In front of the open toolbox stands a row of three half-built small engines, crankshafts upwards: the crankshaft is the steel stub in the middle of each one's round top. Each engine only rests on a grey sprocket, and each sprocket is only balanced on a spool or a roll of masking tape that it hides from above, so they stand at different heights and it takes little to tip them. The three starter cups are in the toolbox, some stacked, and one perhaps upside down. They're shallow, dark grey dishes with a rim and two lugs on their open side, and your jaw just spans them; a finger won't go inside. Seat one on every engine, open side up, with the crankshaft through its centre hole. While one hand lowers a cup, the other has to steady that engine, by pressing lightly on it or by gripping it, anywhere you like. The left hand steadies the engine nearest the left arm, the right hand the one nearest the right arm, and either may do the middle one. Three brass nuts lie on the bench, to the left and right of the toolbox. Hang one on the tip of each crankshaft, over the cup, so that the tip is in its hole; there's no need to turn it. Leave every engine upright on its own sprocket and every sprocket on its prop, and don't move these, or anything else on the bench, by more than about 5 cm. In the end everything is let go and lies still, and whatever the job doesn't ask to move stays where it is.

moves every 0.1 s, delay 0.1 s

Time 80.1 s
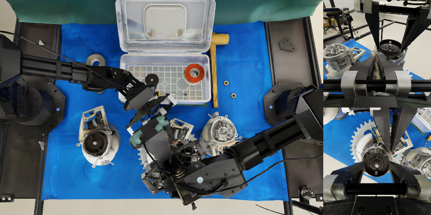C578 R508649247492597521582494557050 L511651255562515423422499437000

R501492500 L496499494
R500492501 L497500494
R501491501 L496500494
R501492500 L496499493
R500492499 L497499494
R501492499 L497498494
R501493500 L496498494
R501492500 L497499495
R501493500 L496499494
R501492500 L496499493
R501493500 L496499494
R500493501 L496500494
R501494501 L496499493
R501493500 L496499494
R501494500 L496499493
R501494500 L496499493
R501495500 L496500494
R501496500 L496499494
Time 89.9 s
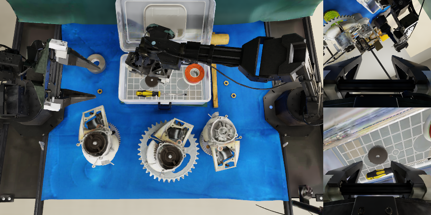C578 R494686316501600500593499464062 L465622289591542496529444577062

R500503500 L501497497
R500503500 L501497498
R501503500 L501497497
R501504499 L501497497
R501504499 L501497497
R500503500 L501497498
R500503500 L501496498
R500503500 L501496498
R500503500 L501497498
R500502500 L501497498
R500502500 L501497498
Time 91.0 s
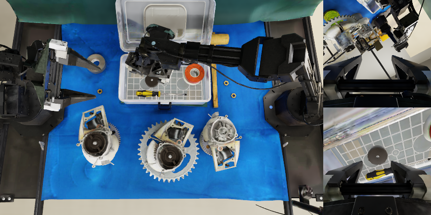C578 R494686316502600500593498465062 L465622288591542496529444578062

R500502500 L501497498
L501496498
R501507498 L501497498
R501512496 L501497497
R502518495 L501497498
R501518494 L500497498
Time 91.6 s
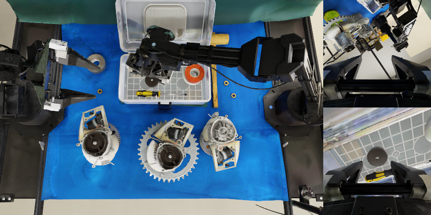C578 R495689316502600500594498465062 L465622288591542496529444577062

R501517496 L501498497
R501512496 L501497498
R501512496 L501497498
R501510496 L501497498
R501512496 L501497498
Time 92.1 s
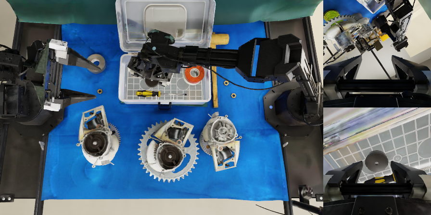C578 R495694316502600500594498465062 L465622288591542496529444578062

R501511496 L501497498
R501510496 L501497498
R502507496 L501497498
R501506496 L501498498
R501505496 L501497497
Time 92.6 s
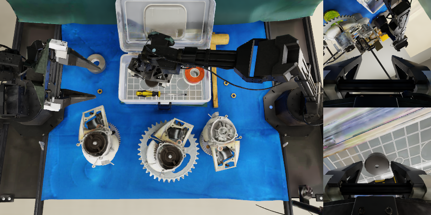C578 R495696316501600500593499465062 L465622288591542496529444578062

R501504496 L501497498
R501504496 L501497497
R502505496 L501498498
R501505496 L501497497
R501504497 L501496498
R502504496 L501497498
R501505495 L501496498
R501503496 L501496498
R501503496 L501498497
R501504496 L501497498
R502504495 L501498498
R501503496 L501496497
R501504496 L501497498
R502505495 L501497498
R501504496 L501497498
R502505495 L501497498
R502504496 L500497498
R501503496 L501497498
R501503497 L501498498
R502505496 L501497498
R502505496500500499460 L501497498
R501503496500500499460 L501497498
R501504496500500499460 L501496498
R502503496500500499460 L501497498
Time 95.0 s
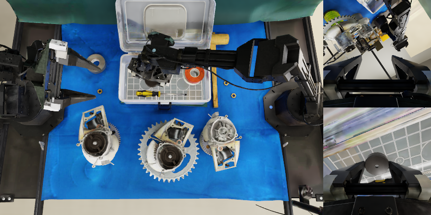C578 R495696316501600500594499465052 L465623288591542496529444577062

R502504496500500498460 L501497498
R502497496 L501496498
R502491497 L501497499
R500476496 L501498498
R498462496 L501496498
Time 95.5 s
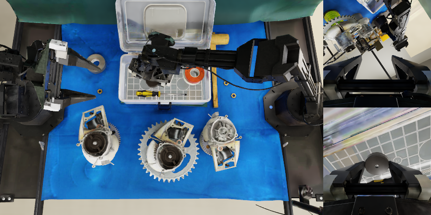C578 R496696316504600499593496464052 L465623288591542496529444577062

R495458497 L501497498
R495450498501500504490 L501496498
R496447496501500504490 L501498498
R496445497501499504490 L501498498
R499445494502500505490 L501492499499502498500
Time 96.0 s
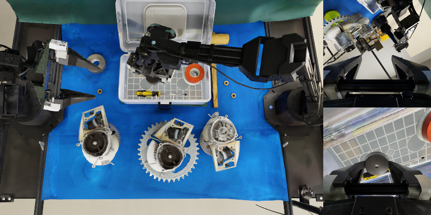C578 R497683315506600499593494465052 L465623288591542496529444577062

R502444492502502506490 L502488500497503498500
R504443492503503507490 L502484503495502497500
R508437488504505509490 L505469507489503495500
R513431486505507511490 L507457510485505493500
R519429481505507512490 L515451515480506491500
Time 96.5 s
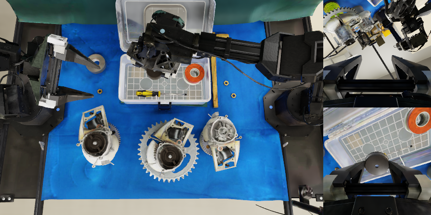C578 R499662313499600502591502460052 L466617289591539488533448579062

R523432480504507512490 L522452515478507491500
R524445480503506509490 L527470512480508491500
R525456480503504507490 L529485509484507492500
R525465479502503505490 L530495508485506493500
R517477485501502504490 L520494505490504495500
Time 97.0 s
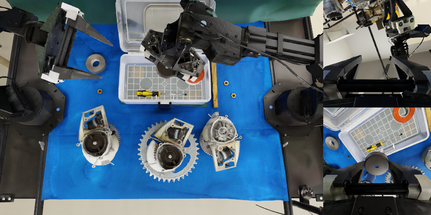C578 R508639305486599508586516452052 L476606295593523470536468588062

R520483484501501503490 L520501506490504494500
R527488480 L523505505489505493500
R529488476502501501490 L525511506487505493500
R524492478501500500490 L526515505484505493500
R519497483 L528519505483506493500
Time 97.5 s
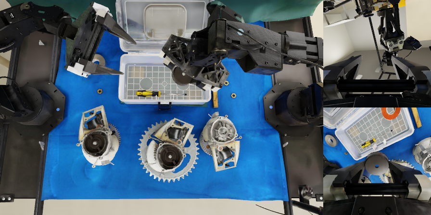C578 R518632297483598509584519450052 L487610298592510461540479589062

R514501490501501499490 L523515503485505494500
R508499494 L523515502485506494500
R504500497 L526514500484507492500
R501500498 L522510499487507493500
L522505498491505493500
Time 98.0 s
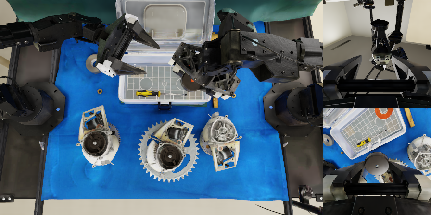C578 R523632293484598510585518450052 L499621302589494455545496589062

L522503498494503494500
L521500496496503494500
L518496493497503496500
L515493491499502496500
L512490490500501496500
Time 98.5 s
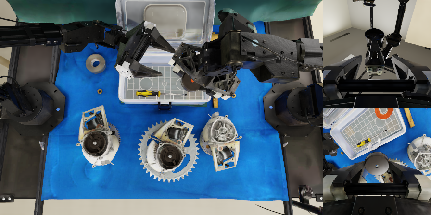C578 R523632293484598510584519450052 L508627303587488453548502588062

L510490491500501497500
L506488492500501497500
L504491493500501497500
L503492493500501496500
L504495493500501496500
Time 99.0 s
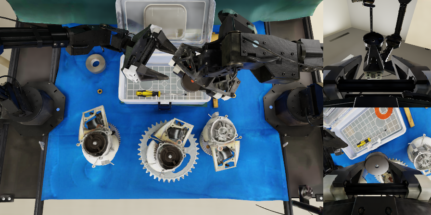C578 R523632293484598510584519450052 L512629301587488453548502588062

L504494492500502496500
L502492493500502497500
L500487495500501496500
L499486496500501496500
L499487495501501496500
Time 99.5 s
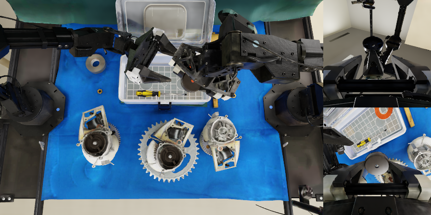C578 R523632293484598510584519450052 L513631300587488453548503588062

L499487494501502496500
L499488494500502497500
L499487495500502497500
L499486494500502496500
L498487494500502496500
L499486494500501496500
L499486496500501496500
L498487495500501497500
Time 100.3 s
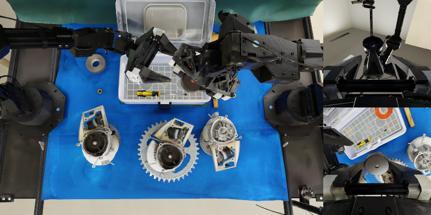C578 R523632293484598510584519450052 L513631300587487453548502588062

L498487494500502497500
L499487495500501497500
L499487495500501497500
L498488495500502497500
L498488495500502497500
L499486495500502496500
L498486494500501496500
L498487495500501496500
L499488495500501497500
L499487495500502497500
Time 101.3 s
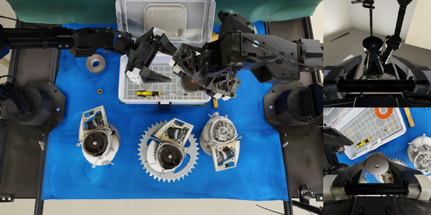C578 R523632293484598510584519450052 L513631301587487453548502588062

L498487495500502497500
L502489489500502496500
L507493485500501497500
L512494480500501497500
L514491479500502496500
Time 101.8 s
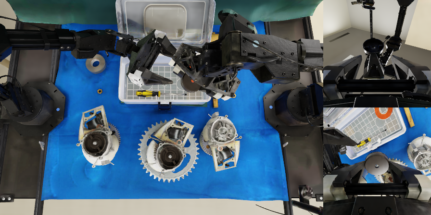C578 R523632293484598510584519450052 L515632299587488453548502588062

L510489485500502496500
L509486489500501496500
L509485491500500496500
L509484489501501496500
L507484490500501496500
